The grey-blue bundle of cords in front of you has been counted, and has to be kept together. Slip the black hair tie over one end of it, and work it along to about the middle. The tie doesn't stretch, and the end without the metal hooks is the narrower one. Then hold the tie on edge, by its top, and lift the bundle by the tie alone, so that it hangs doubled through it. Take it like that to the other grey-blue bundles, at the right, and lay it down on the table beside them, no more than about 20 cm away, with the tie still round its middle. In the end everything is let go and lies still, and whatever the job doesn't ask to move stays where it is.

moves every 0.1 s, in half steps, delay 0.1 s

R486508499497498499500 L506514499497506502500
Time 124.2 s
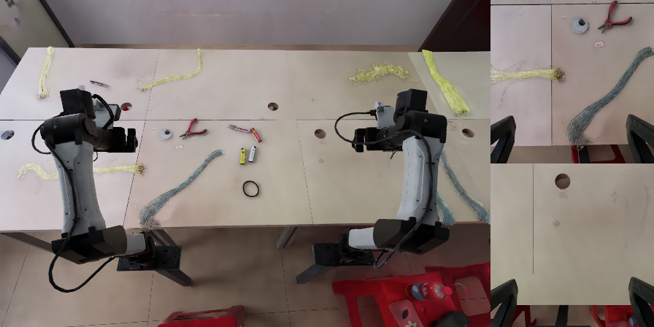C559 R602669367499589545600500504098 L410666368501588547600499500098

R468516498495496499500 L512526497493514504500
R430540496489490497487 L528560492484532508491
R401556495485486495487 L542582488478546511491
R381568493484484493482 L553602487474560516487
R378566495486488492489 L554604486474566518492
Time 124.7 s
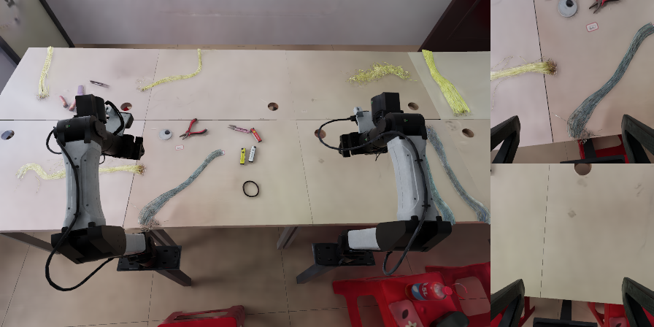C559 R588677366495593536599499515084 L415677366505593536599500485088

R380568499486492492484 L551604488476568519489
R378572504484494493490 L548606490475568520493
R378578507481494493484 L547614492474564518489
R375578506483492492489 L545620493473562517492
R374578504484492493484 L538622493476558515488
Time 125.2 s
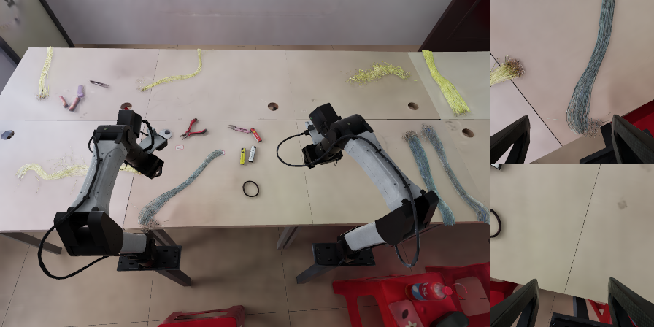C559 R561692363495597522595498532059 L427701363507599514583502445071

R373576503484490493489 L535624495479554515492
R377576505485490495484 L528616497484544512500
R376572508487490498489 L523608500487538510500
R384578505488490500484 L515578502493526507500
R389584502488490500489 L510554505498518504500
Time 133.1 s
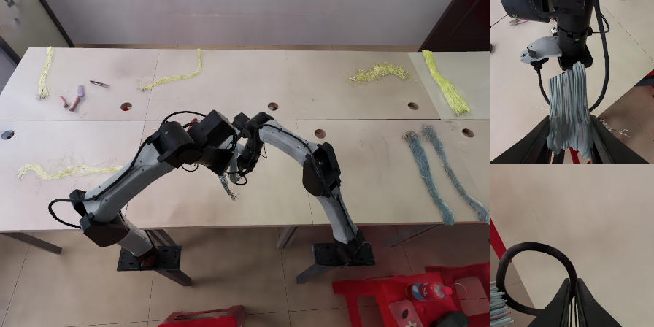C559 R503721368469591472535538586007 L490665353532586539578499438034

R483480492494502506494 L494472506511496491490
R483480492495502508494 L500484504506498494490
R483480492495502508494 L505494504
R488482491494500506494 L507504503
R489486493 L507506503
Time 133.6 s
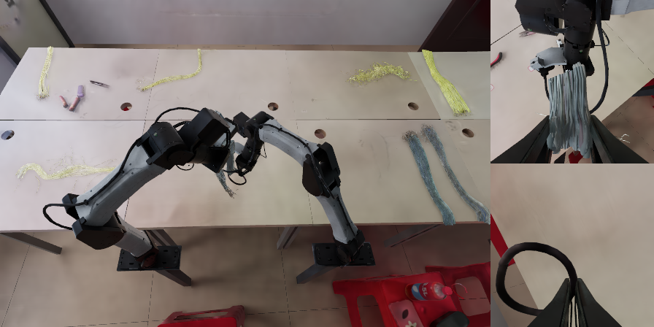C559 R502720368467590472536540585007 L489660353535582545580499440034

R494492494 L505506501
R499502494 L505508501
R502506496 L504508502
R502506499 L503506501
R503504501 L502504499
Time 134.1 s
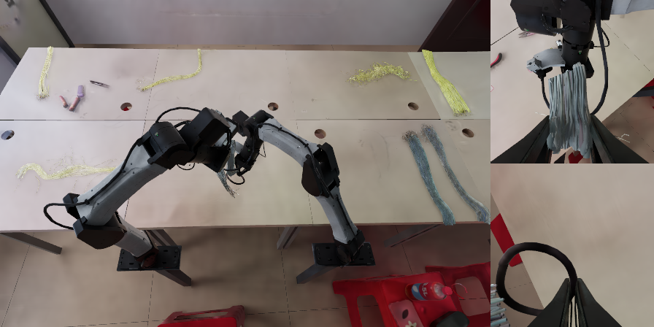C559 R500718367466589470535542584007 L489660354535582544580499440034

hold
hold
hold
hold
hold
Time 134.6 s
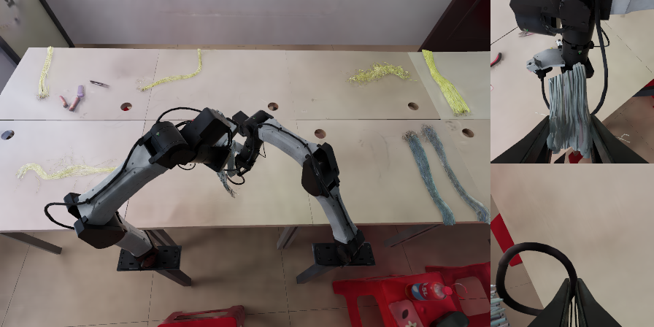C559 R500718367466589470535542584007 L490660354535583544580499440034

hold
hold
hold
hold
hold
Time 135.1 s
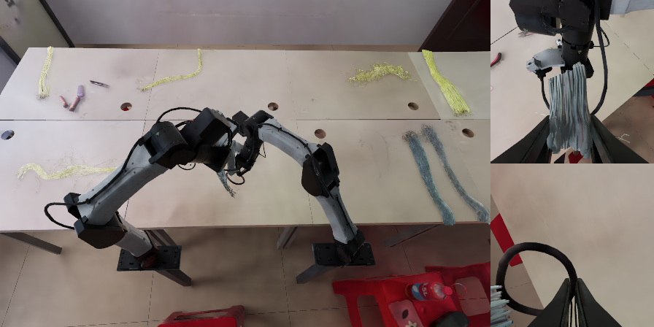C559 R500718367466589470535542584007 L490660354535583544580499440034

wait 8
L500504500
L500508500
R500496500 L500522500
R500492500 L500534500
R500484500 L500540500
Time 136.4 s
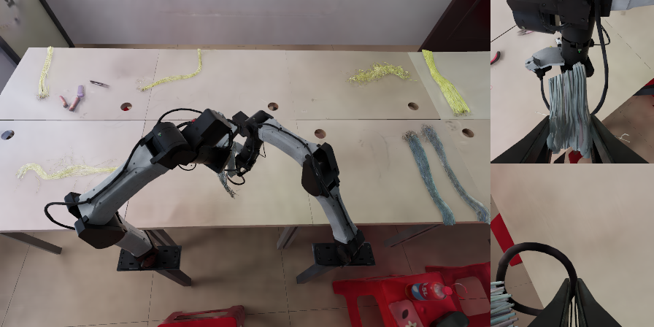C559 R500719367466589470535542584007 L490663354534584543580499440034

R501474502 L500534500504500495490
R498462504 L501530502506500491490
R496454505 L504532502506500491490
R496444505506500506494 L505540504509498492490
R498442504504500507494 L510544505513496490490
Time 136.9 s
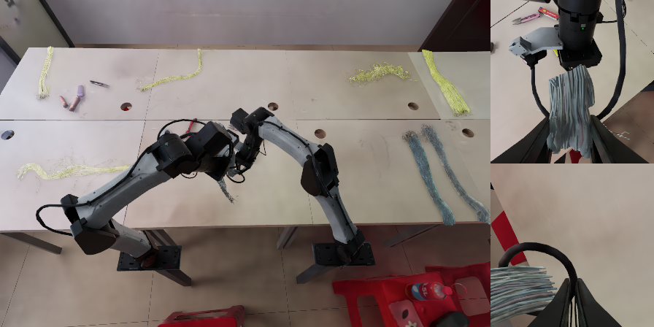C559 R500714367466589470535542584007 L489673353532585542580500439034

R498434504505500509494 L509546506515490486490
R494420506507500512494 L510542513518486484490
R496420505507500515494 L510540517522484482490
R498424504504500514494 L513540518524482481490
R511452503500500512494 L521546520522484482490
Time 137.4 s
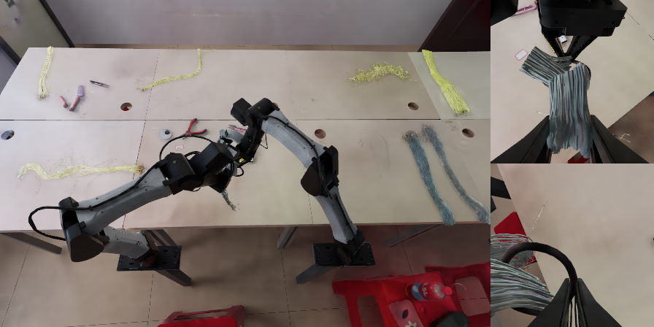C559 R499703369461589475533539586007 L489687351533582547581500442034

R520474502500500512494 L530550519520484483490
R532512499498500508494 L540548520517488485490
R535516500505498511494 L546548521513490487490
R520494506513498518494 L541538522511490491490
R504478514517498520494 L530530519509492492490
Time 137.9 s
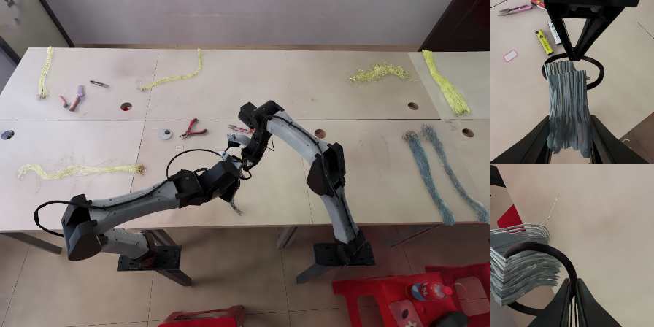C559 R507709367465588469535543583007 L495699351535577553583500445034

R491464515517498520494 L517512516507492493490
R487462513513498518494 L504508510505494497490
R490462506509498515494 L498510508503494501490
R493460504508498514494 L495508508
R494460501508500514494 L494510506
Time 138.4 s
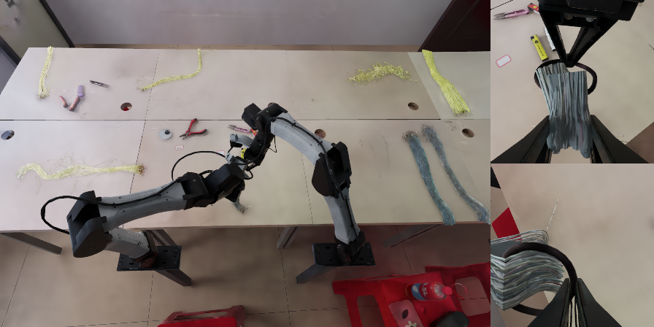C559 R507710369462588472533541585007 L498701353537575555584498446034

R494460501506500513494 L494508506
R494464501505500511494 L496508505
R495474503504500510494 L498506504
R495486503 L498504501
R497492502
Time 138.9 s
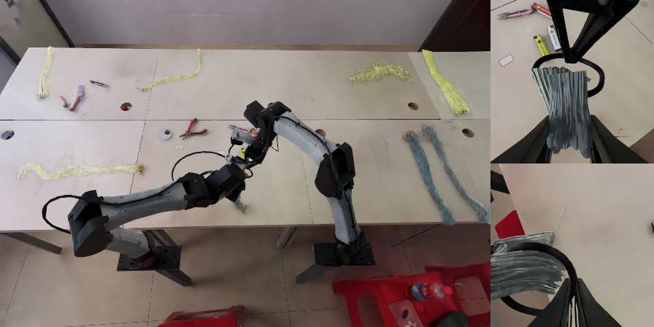C559 R507706369458587474531541586007 L498702354535574557585499448034

R497494502
R498494501
R497496499
R498496501
R498496501
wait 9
L495496491
L491492485
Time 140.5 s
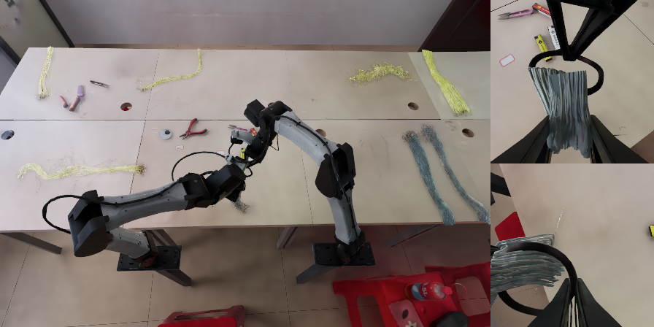C559 R507706369457586475530540586007 L498702354535574557585499448034

L482480467
L471468452
L464450449
R503506501 L460440454
R503506501 L463430466499494503490
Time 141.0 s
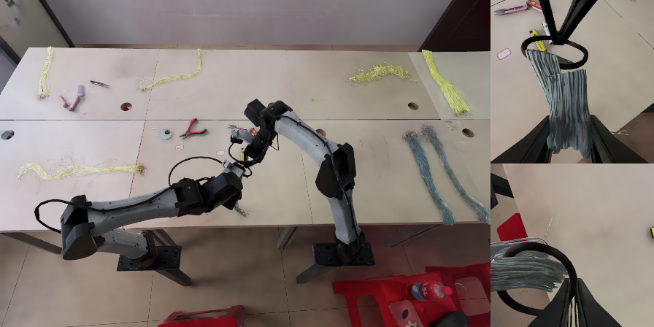C559 R506705369455586474530541586007 L495698345537575555584498445034

R503506501 L471414476498494504490
R503506501 L480404491498494504490
R503506501 L483406499498494504490
R503506501 L489418513497494507490
R503506501 L497432523496496512490
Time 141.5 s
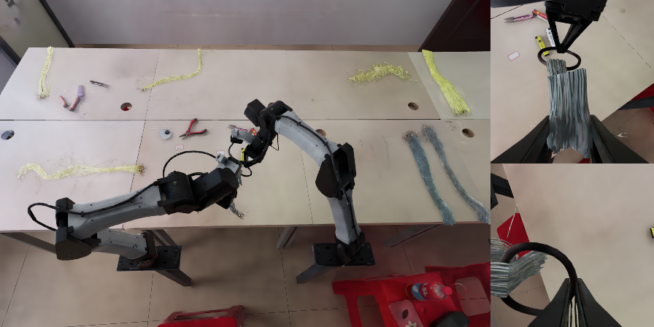C559 R506705369455586474530541586007 L494681341538575554584496446034

R503506501 L504446533496496512490
R503506501 L508456540495498510490
R503506501 L511466545495500508490
R503506501 L516470546499502505490
R502504499 L518476541
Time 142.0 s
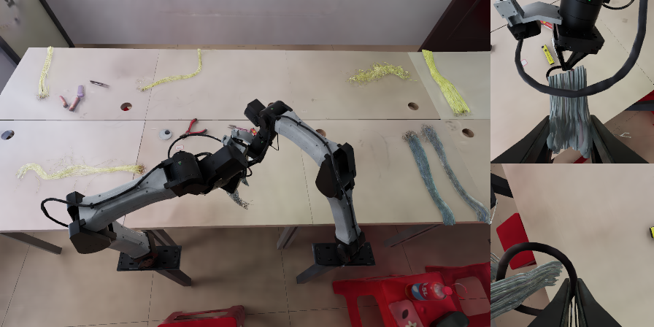C559 R507705369456586475530541586007 L497672347533578553586498449034

R502504499 L517478536
R502504499 L514480527
R502504499 L509482523
L505484516
R501504497 L503486512
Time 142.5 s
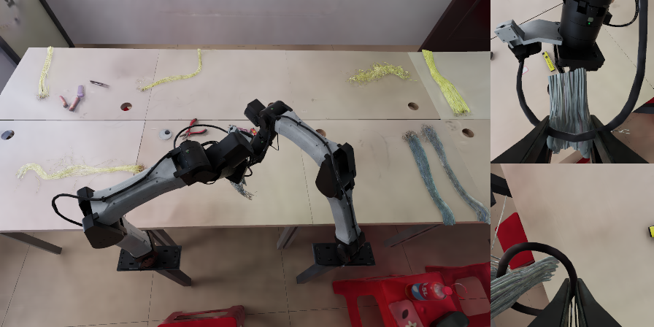C559 R507705369456586475530540586007 L500670352533579552585499448034

L502486511
L501488509
L501488509
L501490509
L500494504
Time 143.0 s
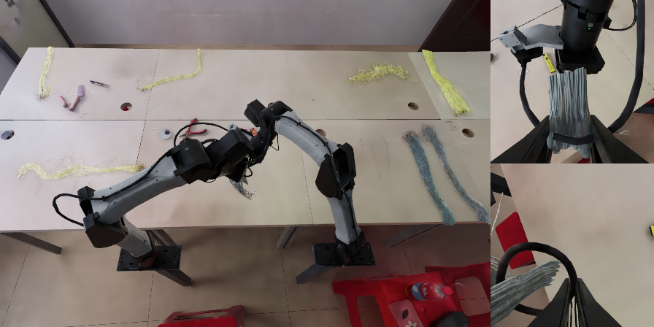C559 R507705369457586475530541586007 L500669353533579552585499448034

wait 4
R498496501 L500506500
R498494501 L501512502
R498484501 L501528502502500499490
R499476503 L501546502503500498490
R498468504 L498556501506500494490
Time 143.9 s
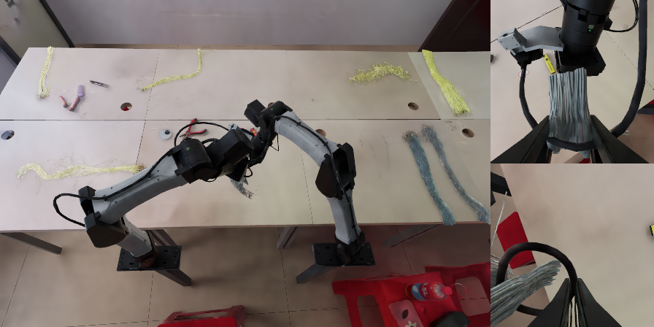C559 R507705369456586475530541586007 L500672354532579552585500447034

R498466504 L501544502510500489490
R498472501 L505532504514500484490
R500476500 L509528506514500484490
R504482502495500496494 L508532509515498486490
R505490504494500494494 L508534509513498487490
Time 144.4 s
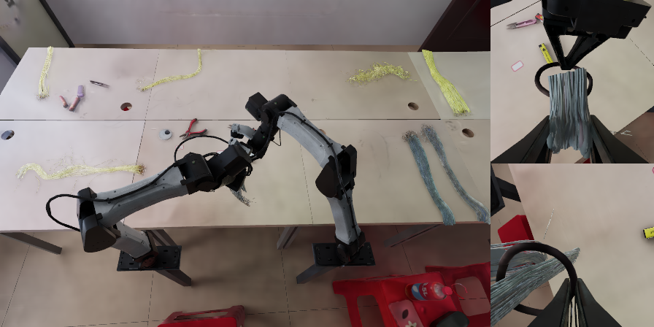C559 R507697369455586477529539587007 L499684353532579552585501447034

R518512506494500494494 L517540508512498488490
R529532508494500494494 L523544507510498489490
R539554507492500495494 L536550506510498489490
R541558506 L544560503507498493490
R530536507505498504494 L542554500505498497490
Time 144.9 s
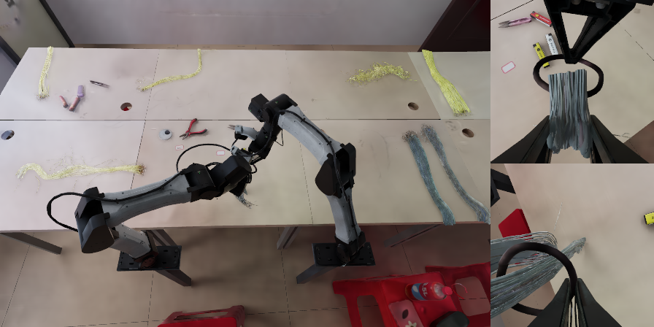C559 R512702369459587472533542584007 L502695354535576555585500447034

R518514510511496510494 L532544502504496495490
R502496515512496512494 L517520501506496494490
R497490511510496508494 L507510500504496495490
R496490509507498507494 L501512497
R496490505505498504494 L500512496
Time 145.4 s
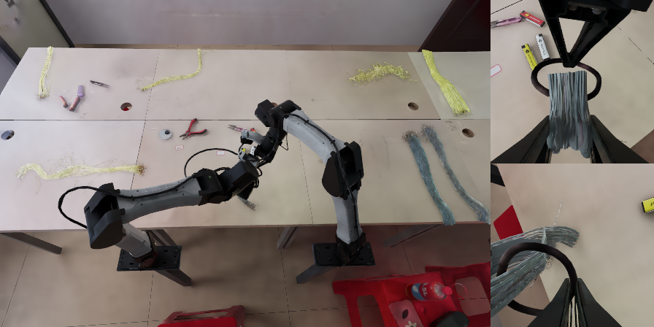C559 R516707370459587473532541585007 L507700355536574556584499446034

R498490504503498505494 L498512497
R499488503 L498512497
R499488503 L498512497
R498490501 L498510497
R497490502 L499506498
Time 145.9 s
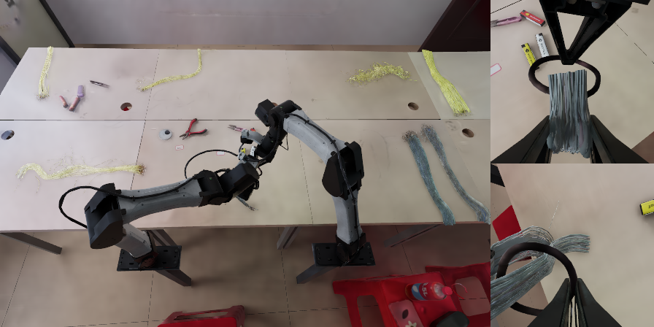C559 R516707370458587474531541586007 L507702355536574557585499447034

R496494500
R497496502
R497496502
R498496501
hold
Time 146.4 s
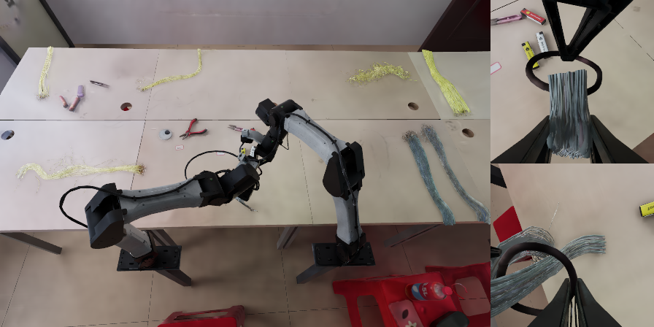C559 R515706370457587474530541586007 L507702355535574557585500448034

hold
hold
L499496498500500500514
R500500500502500499494 L496496498
R500498500507500496494 L489484490500500500523
R502494499510500494494 L482472483500500500511
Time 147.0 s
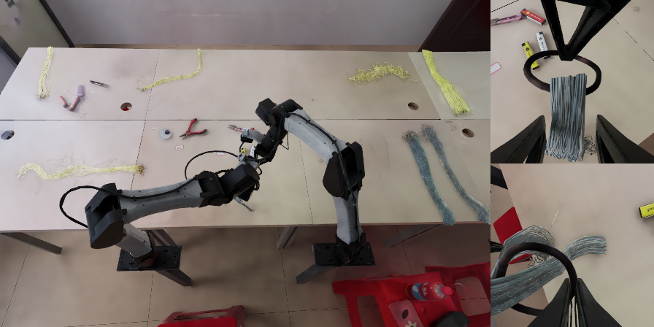C559 R515705370457586474530541586007 L507702355535574557585500448048

R504484500523498488494 L460454473498498501506
R509478499535498481494 L441436465
R511470495551496471494 L407434475496492500500
R517468494562496464494 L383444480494486501500
R524468502573498458494 L351468495488480507505
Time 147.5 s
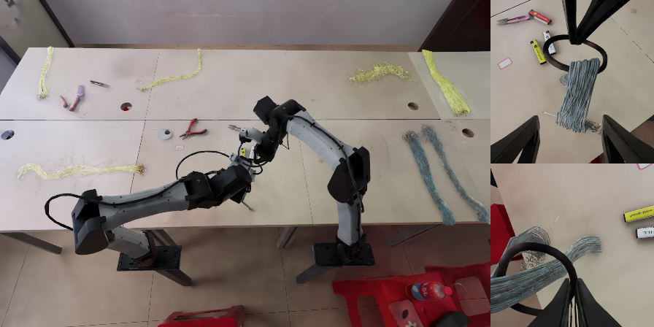C559 R515699369462592490528522593007 L500694350536574557586498448056

R528466511580500454494 L328492502483476510505
R531462521586504452494 L317510504478476514505
R535458526590504452494 L320514497476480515500
R541452529594506454494 L327514493475484513500
R547444530596508458494 L330514491475488513500
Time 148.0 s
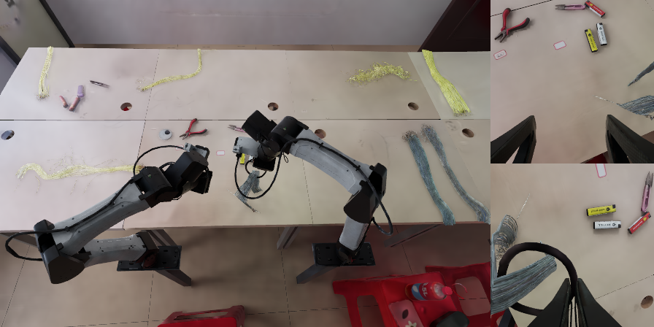C559 R517690365483593532519471594007 L466689354523577559595497468062

R560432533599508463494 L349516487474492511505
R570420534600508467494 L371516480475498508505
R585406535599508475494 L417514476478508506500
R593394533600508479494 L451508478483514503500
R598388527600508483494 L487500480490518499500
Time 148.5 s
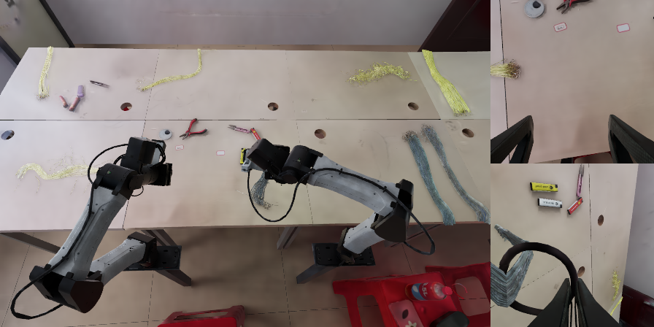C559 R530680365497567574505426567007 L435691357507585553599500486067

R601382523600508488494 L504496484495516496500
R591386519593508490494 L508492486497512495500
R583386517586508495494 L507490489500510496500
R559402516567510499494 L505490490500506496500
R543420513552512501494 L504490491500506496500
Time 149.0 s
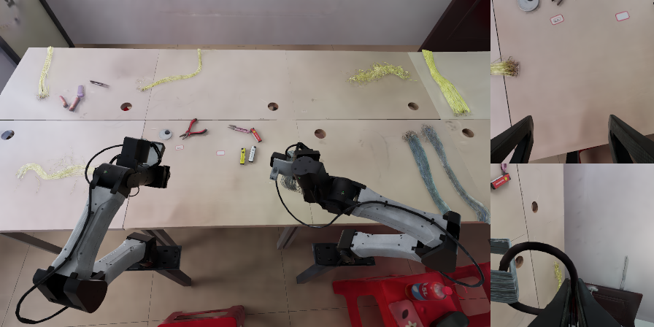C559 R547667365495527596496404526007 L434692356510586549598500481067

R522442510534512502494 L502490492
R514466508521512504494 L501490495
R510482505513512506494 L503492498
R512492504509512506494 L502496499
R512498504506512506494
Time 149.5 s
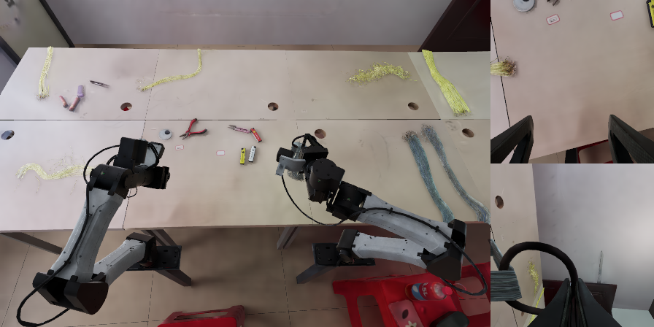C559 R551657366496507600494400506007 L435690354513586549598498478067

R511502503504510507494
R508502502503508505494
R504500502503506505494
hold
hold
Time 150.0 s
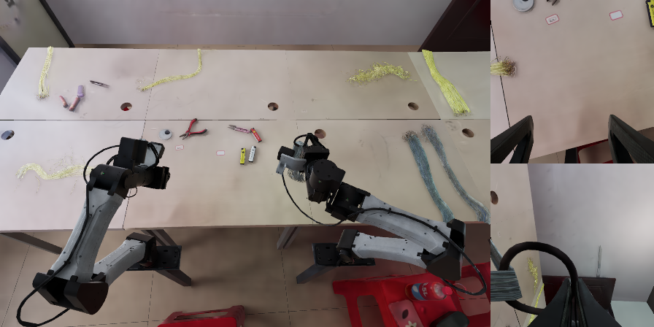C559 R552657366500504600496400504007 L435690354513586549597498478067

hold
hold
hold
hold
hold
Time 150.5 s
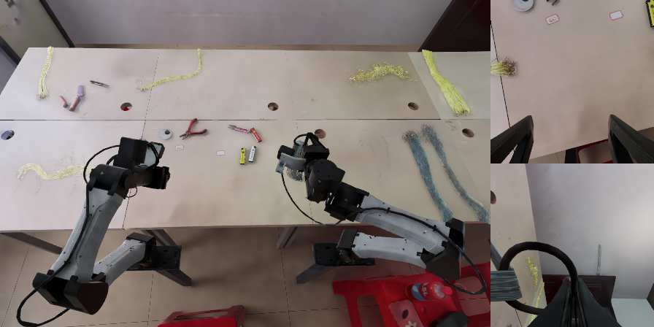C559 R552656367501504600497400504007 L435690354513586549597498478067

R509504511499502498494
R520504521499504498494
R551504549500512500494
R571502569500514500494
R593502595500520500494
R599500608500518500494
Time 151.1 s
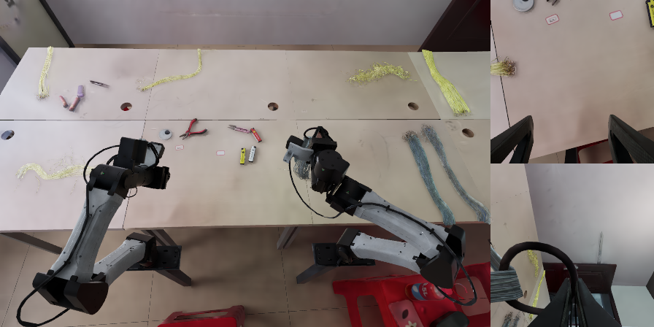C559 R564658375514505599498400505007 L435690354513586549597498478067

R601498616500518500494
R599486620504516502494
R602470613511518503494
R605462607514524503494
R616468593515532502494
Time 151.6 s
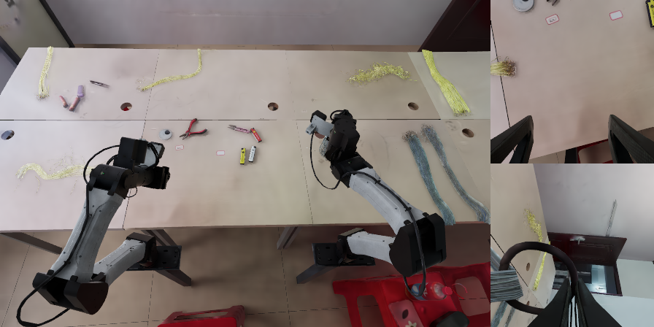C559 R591665398538511592498401512007 L435690354513586549597498478067

R625474585517542501494
R638484573516550500494
R646488566515558498494
R653490554515564498494
R653490547515566498494
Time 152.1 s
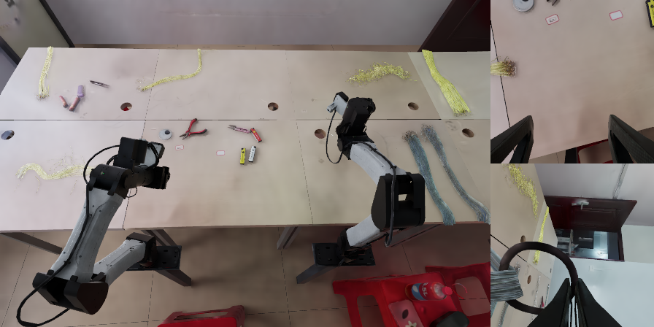C559 R618671415565510575501401512007 L435690354513586549597498478067

R646500524515566498494
R637510505512566497494
R621526475512564497494
R609536457511562498494
R596546434511558498494
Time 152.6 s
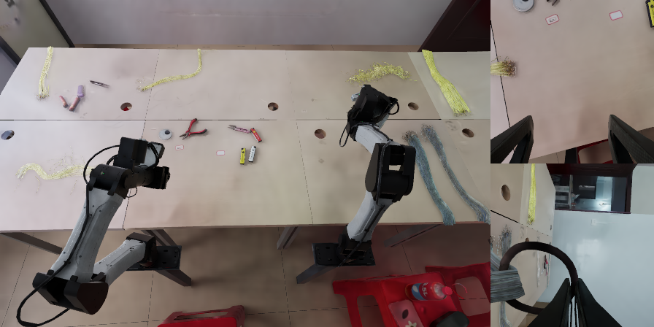C559 R645679419590507543503401510007 L435690354513586549597498478067

R589552427511556498494
R575560419510550501494
R563576412507546503494
R549586407503540505494
R540588408504536507494
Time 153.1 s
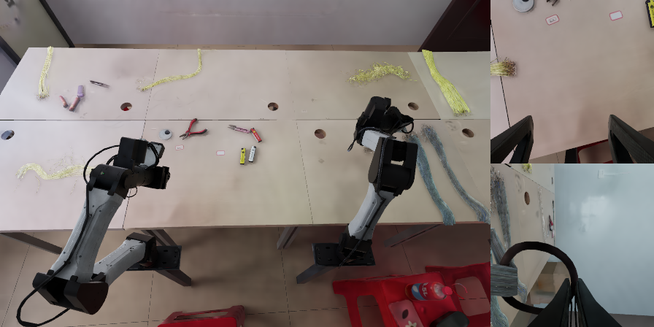C559 R661691405599506512506400506007 L435690354513586549597498478067

R534586406505532509494
R533588407504528510494
R527588406500524512494
R523586404499522514494
R517578405499518517494
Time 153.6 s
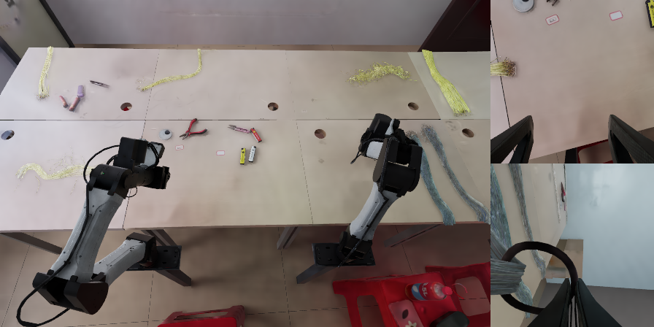C559 R668707387599512494512401502007 L435690354513586549597498478067

R514568407502514518494
R511556411503508524494
R513544417507504526494
R516536430511502533494
R516536438511500540494
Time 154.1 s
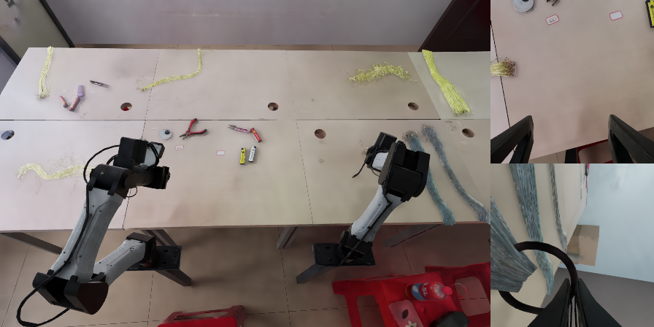C559 R672720369596525485525403501007 L435690354513586549597498478067

R516540450512498554494
R514544454511498564494
R514544466512496577494
R515538482514496585494
R509534492516494591494
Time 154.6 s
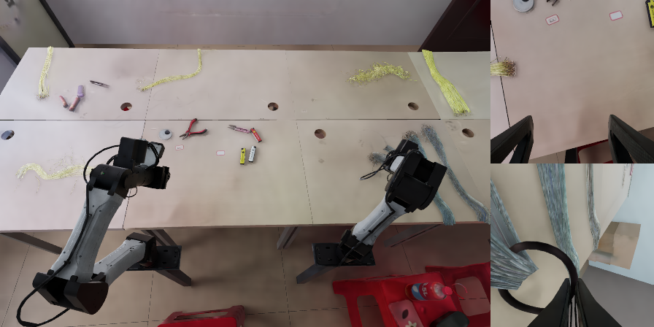C559 R678727358582555486554416492007 L435690354513586549597498478067

R500538493513494595494
R483546492507492585494
R468556489501492574494
R453550489496490554494
R456534494495492538494
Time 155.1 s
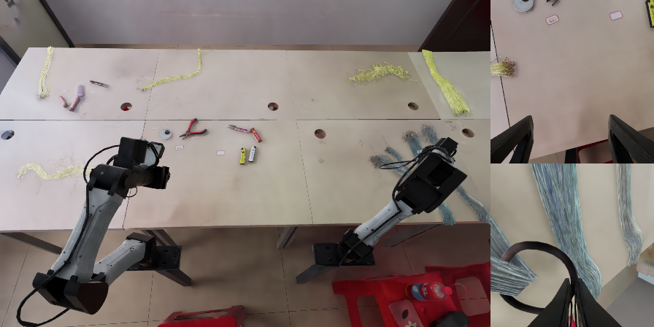C559 R686730357554584493582446483007 L435690354513586549597498478067

R467518496496492524494
R478510499496494516494
R484506500496494512494
R486506499496494512494
R489506497496496509494
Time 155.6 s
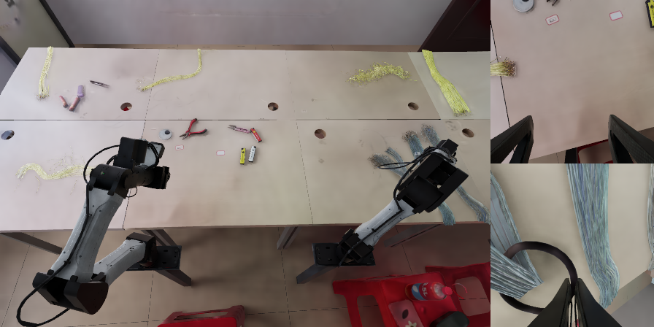C559 R682732356545589494588454485007 L435690354513586549597498478067

R491506496497498507494
R493504497
hold
hold
hold
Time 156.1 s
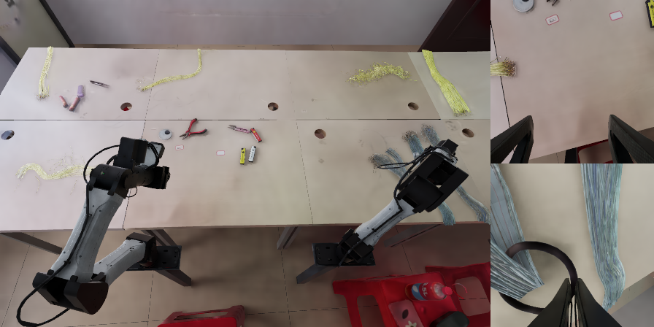C559 R681733356542591493590458487007 L435690354513586549597498478067

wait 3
R503498501499500498514
R501496502499500498508
R498486501499500498513
R493478500500500500505
R482454497501500502500
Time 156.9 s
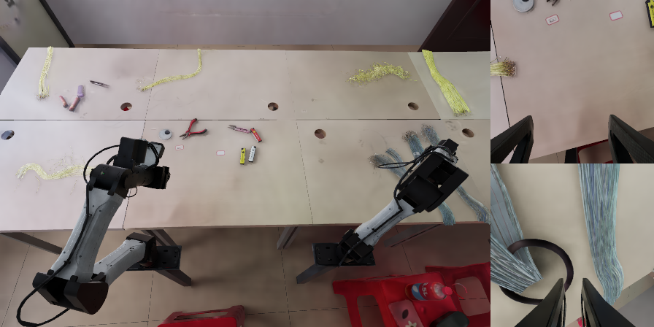C559 R681732356542591494590458487019 L435690354513586549597498478067

R475434497505500504500
R464400487516498514518
R456372478527498521518
R451366469534498529525
R449376459534498536516
